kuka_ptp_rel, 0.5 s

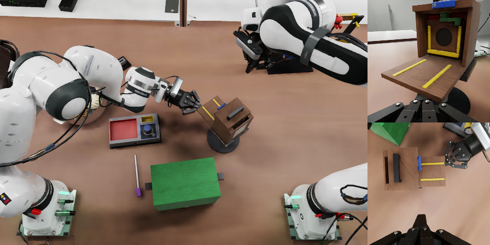R joints 16 -14 16 -118 9 104 -99, 390 -234 382, -7 8 -99, 78 63 0, 0. L joints -42 43 0 -104 -101 112 148, 365 -95 123, -34 -91 -21, -94 35 0, 0. Camera -151 -7 1105, 42 0 -91, 2 -100 1

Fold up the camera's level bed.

R: GRIP(0.0)
L: PTP_REL {A1 -1.39, A2 -5.49, A3 -0.87, A4 -2.83, A5 -0.34, A6 2.29, A7 -2.61}
L: GRIP(0.1)
